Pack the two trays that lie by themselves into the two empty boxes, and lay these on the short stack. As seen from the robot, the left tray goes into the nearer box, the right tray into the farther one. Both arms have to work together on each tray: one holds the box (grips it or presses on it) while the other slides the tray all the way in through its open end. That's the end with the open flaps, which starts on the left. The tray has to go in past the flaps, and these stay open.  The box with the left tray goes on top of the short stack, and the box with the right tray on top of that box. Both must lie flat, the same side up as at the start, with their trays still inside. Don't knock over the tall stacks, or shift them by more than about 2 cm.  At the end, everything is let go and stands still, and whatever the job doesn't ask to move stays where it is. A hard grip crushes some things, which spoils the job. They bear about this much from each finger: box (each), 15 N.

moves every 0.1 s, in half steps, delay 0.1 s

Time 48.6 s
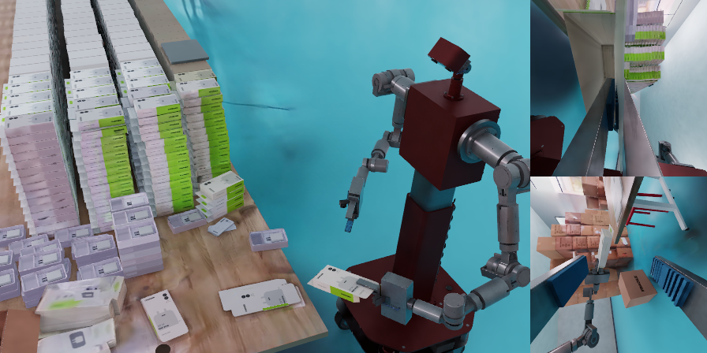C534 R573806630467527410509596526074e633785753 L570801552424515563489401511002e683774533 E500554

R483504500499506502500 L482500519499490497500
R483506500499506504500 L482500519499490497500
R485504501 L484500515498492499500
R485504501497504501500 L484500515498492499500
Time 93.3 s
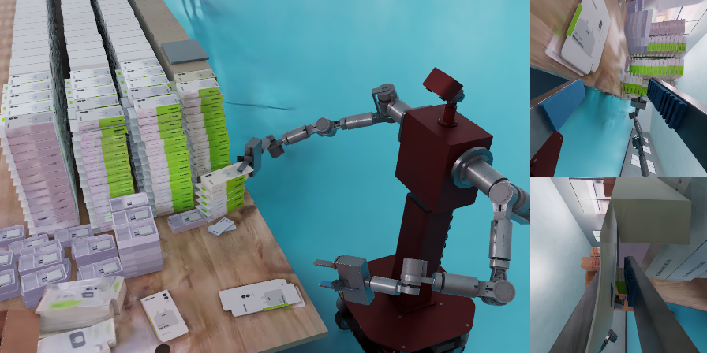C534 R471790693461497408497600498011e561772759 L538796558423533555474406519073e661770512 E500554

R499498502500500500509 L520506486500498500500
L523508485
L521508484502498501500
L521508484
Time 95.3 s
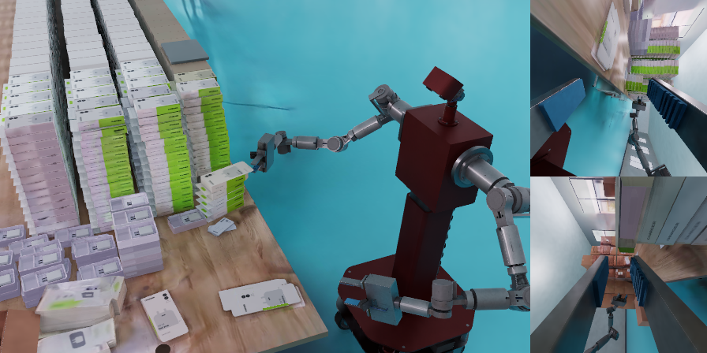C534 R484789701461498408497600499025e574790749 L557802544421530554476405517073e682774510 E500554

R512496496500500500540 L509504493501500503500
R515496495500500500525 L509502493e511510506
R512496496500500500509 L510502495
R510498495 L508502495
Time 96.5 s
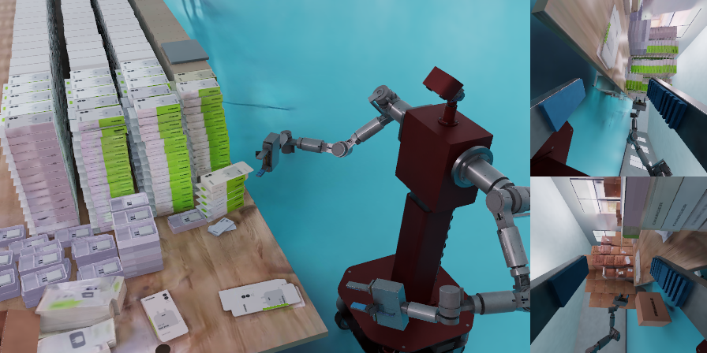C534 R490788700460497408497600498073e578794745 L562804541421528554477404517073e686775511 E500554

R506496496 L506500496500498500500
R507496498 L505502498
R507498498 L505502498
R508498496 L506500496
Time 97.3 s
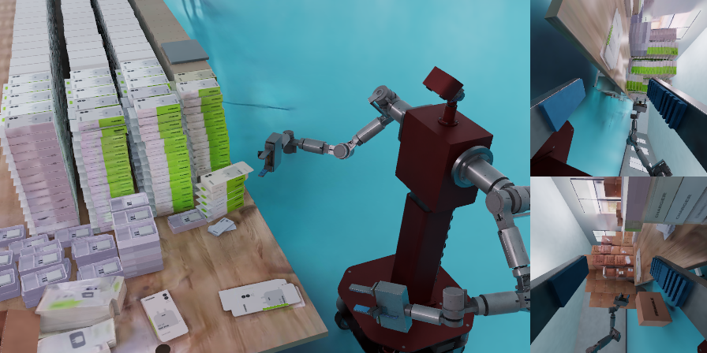C534 R492787700460497408497600498073e580796744 L564804540420529553476404516073e688775511 E500554

hold
R508498495508506512500
R516498491518512521500
R519500488518512526500
R519500488517512528500
R519500488519512529500
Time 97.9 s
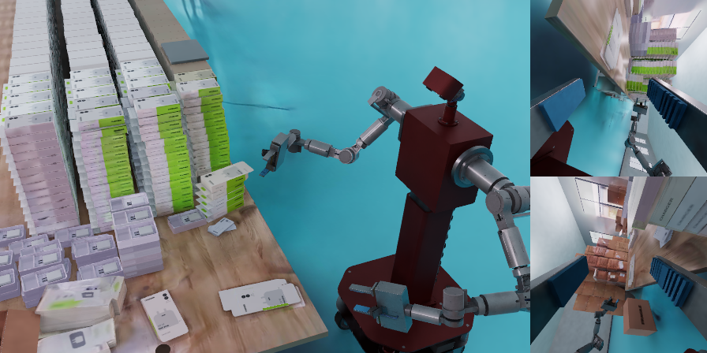C534 R495787698454500411484598508073e586800740 L564804539420529553476404516073e688775511 E500554

R519500490521512529500
R519498490522512527500
R517498489523512525500
R515502488523512525500
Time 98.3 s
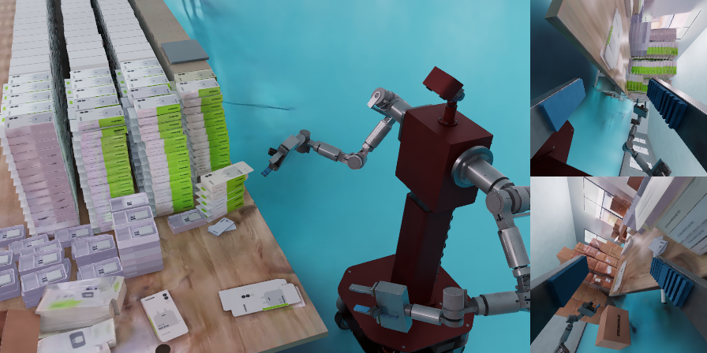C534 R499786696445503417463588528073e596805735 L564804539420529553476404516073e688775511 E500554

R517500489523510525500
R518500487523510525500
R515500488524510526500
R515500488525510524500
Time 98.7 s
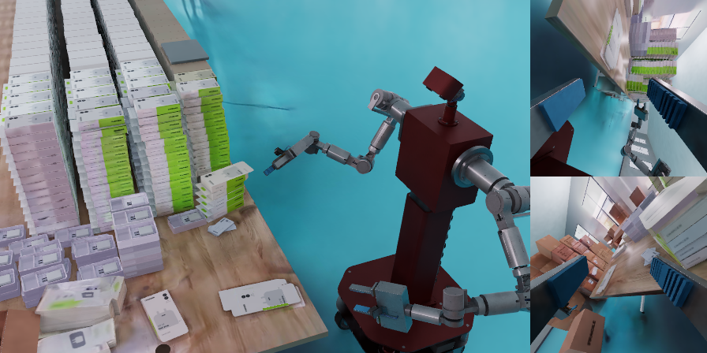C534 R502787694438505422451575545073e604807731 L564804539420529553476404516073e688775511 E500554

R513502488526510522500
R511502487527510521500
R511500487528510523500
R511502487528510521500
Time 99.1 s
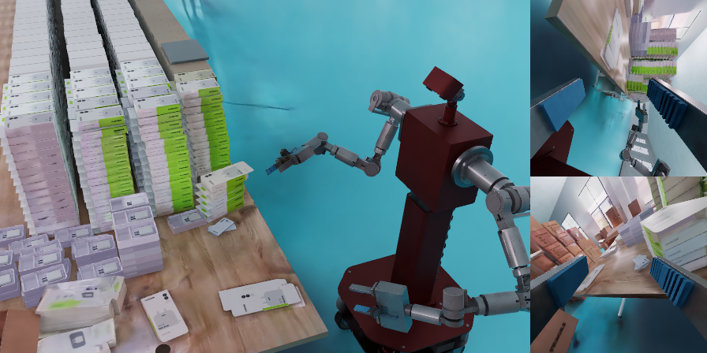C534 R505787691430509430442551564073e613808728 L564804539420529553476404516073e688775511 E500554

R511504487527510519500
R509504486527508519500
R509504486529508519500e534504511
R507504486529508519500e532506516
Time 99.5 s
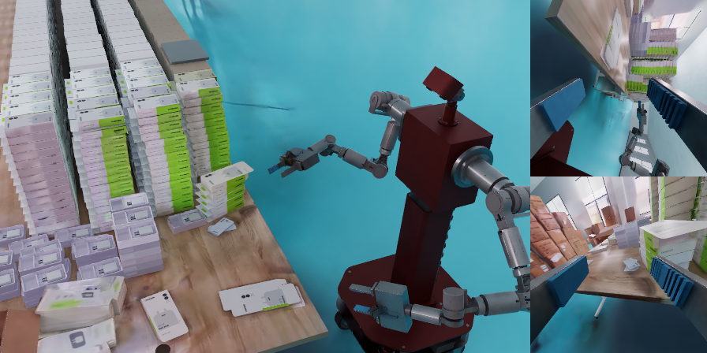C534 R507788688423512437441526577073e621809726 L564804539420529553476404516073e688775511 E500554

R507506486530508517500
R506504485530508517500
R503504486530508516500
R503504486530508516500e513502511
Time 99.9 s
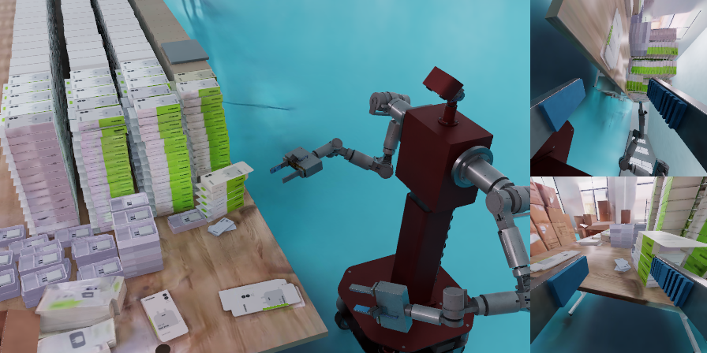C534 R508789685418515445445499583073e627809727 L564804539420529553476404516073e688775511 E500554

R504506484533508514500e512504515
R501506485533508514500
R499506485533506514500
R500506483532506512500
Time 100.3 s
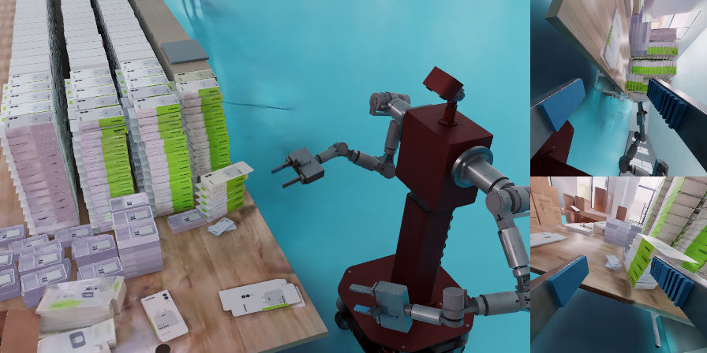C534 R509790682413518454451473583074e630809727 L564804539420529553476404516073e688775511 E500554

R498506482533506510500
R498506482533506510500e495498496
R496506483533506510500e491500501
R495506485535506509500
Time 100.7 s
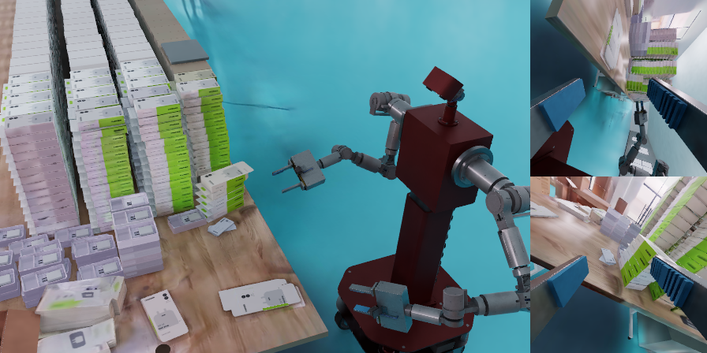C534 R509792678410521462457452576074e631809723 L564804539420529553476404516073e688775511 E500554

R496506483535506509500
R494506481533504508500e488496487
R492508480534504506500e479500494
R492508482536504507500
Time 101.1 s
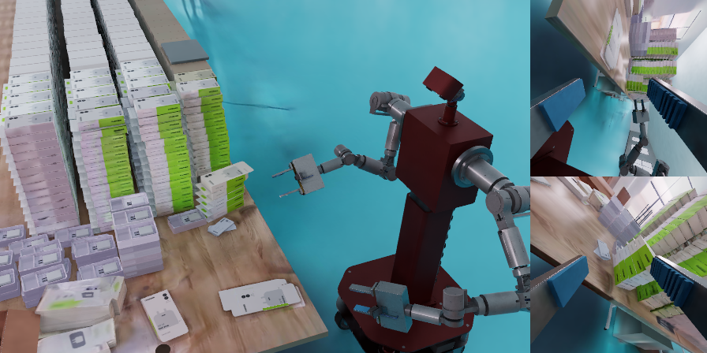C534 R507794674407524473464428560074e630807719 L564804540420529553476404516073e688775511 E500554

R492506482532504506500
R495502490518504503500
R497502490516502502500e465506513
R495506485525502501500e453508519
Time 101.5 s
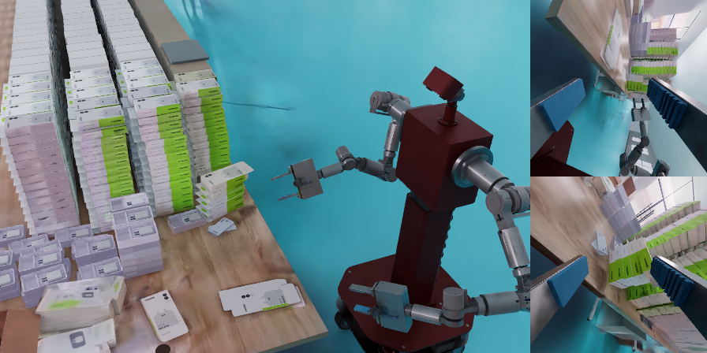C534 R506796671405526480468417545074e627806715 L564804540420529553476404516073e688775511 E500554

R493504491523502502500
R493502491518502503500
R493504489519502501500
R496502488517502500500e459500508
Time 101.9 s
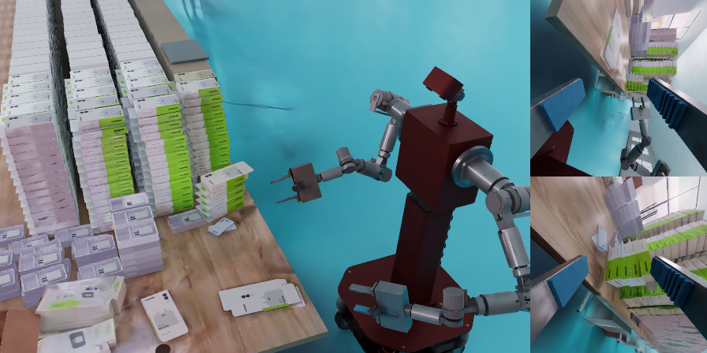C534 R505797669405528486469410532074e621807716 L564804540420529553476404516073e688775511 E500554

R497502490515502501500e455502517
R493500495515502501500
R495502492513500500500
R496502492513500500500
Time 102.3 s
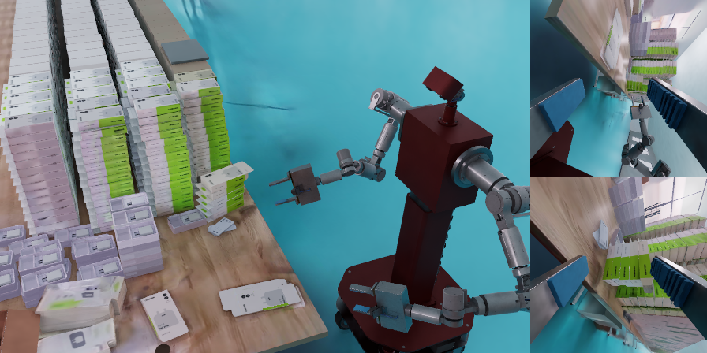C534 R504798667405529491470407522074e614806716 L564804540420529553476404516073e688775511 E500554

R498502495511502500500e467496507
R498500493511500500500e462498511
R495500496511500500500
R497500497
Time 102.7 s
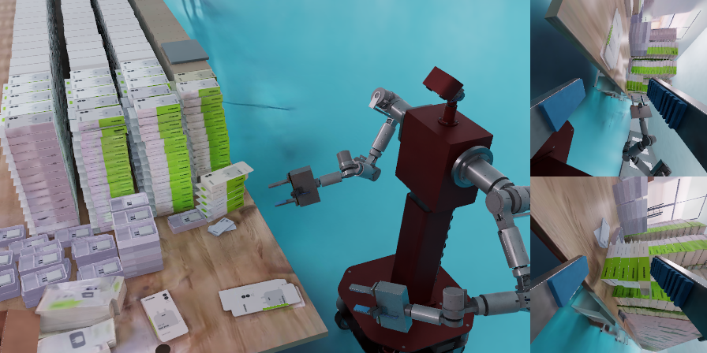C534 R503799666405530494470406514074e610806717 L564804540420529553476404516073e688775511 E500554

R498500495506500500500
R498500495509500499500e473494505
R498500495509502499500e468494505
R496502494511502500500
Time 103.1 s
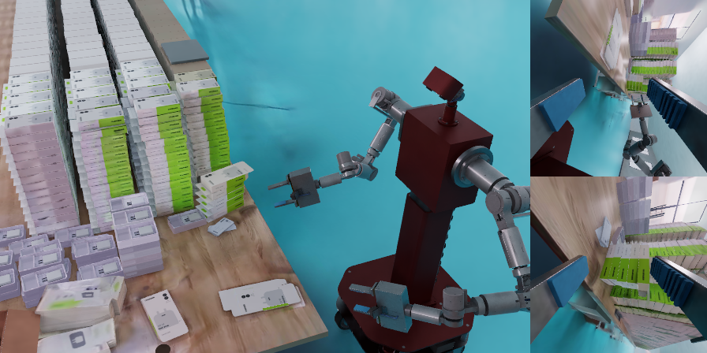C534 R503799665405530495469405509074e607805716 L564804540420529553476404516073e688775511 E500554

R496502494508500501500
R498500495508500501500
R498500495509500499500
R498500495507500498500e475492504
